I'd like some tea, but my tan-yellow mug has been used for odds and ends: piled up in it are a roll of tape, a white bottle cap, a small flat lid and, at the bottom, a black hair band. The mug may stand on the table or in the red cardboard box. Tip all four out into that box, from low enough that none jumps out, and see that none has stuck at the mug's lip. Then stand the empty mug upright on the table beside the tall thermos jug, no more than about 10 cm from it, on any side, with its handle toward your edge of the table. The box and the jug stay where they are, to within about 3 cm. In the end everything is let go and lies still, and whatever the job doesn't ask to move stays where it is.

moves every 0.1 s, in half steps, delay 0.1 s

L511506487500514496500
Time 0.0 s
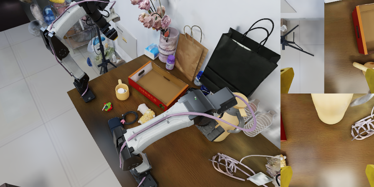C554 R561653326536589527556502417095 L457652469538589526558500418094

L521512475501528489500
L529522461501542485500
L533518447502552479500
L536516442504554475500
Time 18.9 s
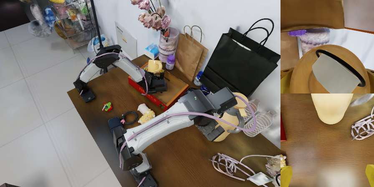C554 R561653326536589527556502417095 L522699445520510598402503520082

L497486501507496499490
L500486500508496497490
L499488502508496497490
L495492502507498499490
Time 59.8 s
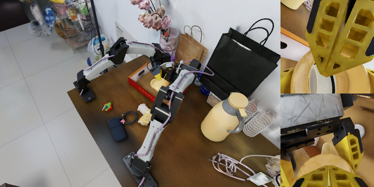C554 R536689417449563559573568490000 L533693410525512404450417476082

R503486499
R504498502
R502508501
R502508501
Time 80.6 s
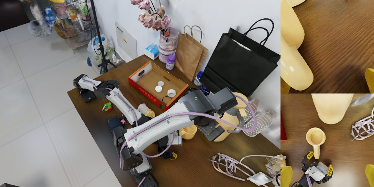C554 R561653326536589527556503417094 L547722326580559494490503401093

L504482502
L502484501
L501488503
L501496503
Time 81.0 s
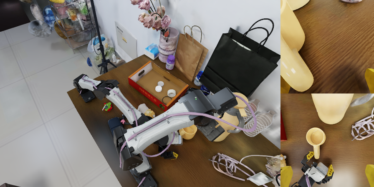C554 R561653326536589527556503417094 L547720325581558493490501400093

L498504504
L499508502
L499506502
L501504503
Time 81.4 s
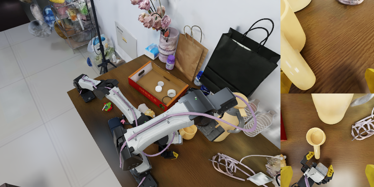C554 R561653326536589527556503417094 L547719325581558493490501400093

L501504503
L499504502
L500504500
L500504500
L500504500
L486488511
L473474522
L458434526
L456390516
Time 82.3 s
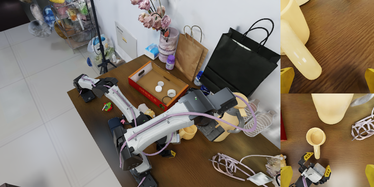C554 R561653326536589527556503417094 L544720328579560494490504401093

L462366505495500493500
L458374499
L466432497
L473490500505500507500
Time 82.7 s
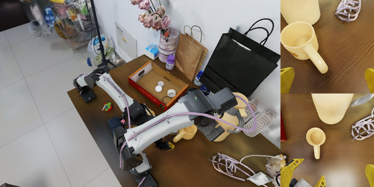C554 R561653326536589527556503417094 L540697330583555491490499400093

L485528504506500510500
L491534504506500510500
L493530501505500507500
L495528502504500506500
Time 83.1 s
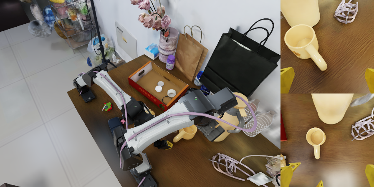C554 R561653326536589527556503417094 L538694330582556492490500401093

L496526500504500506500
L496524498
L498522499
L499518497
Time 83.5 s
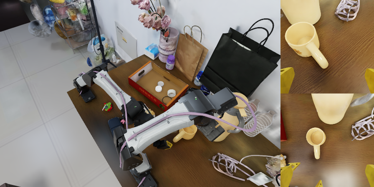C554 R561653326536589527556503417094 L537695330582557493490501400093

L500516496
L500512496
L500504496
L500496496
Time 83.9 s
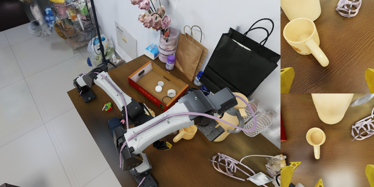C554 R561653326536589527556503417094 L537698330581559494490502400093

L500492496
L502492496
L502492496
L502490496
L502492496
L501492498
L501494498
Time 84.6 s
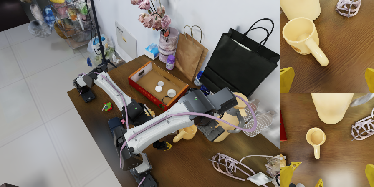C554 R561653326536589527556503417094 L537698330581559493490502401093

L501494498
L501496498
L501496498
hold
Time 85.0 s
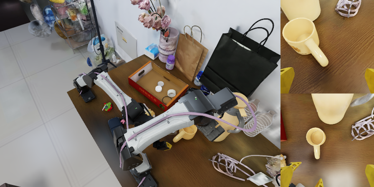C554 R561653326536589527556503417094 L537698330581559493490502401093

hold
hold
hold
hold
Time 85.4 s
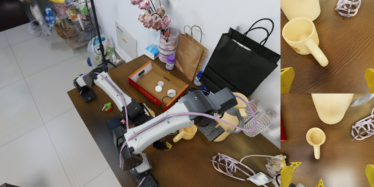C554 R561653326536589527556503417094 L537698330581559493490502401093

hold
hold
hold
hold
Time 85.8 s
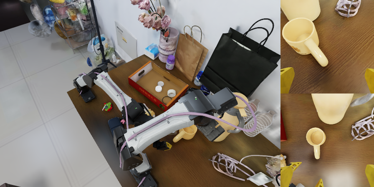C554 R561653326536589527556503417094 L537698330581559493490502401093

done
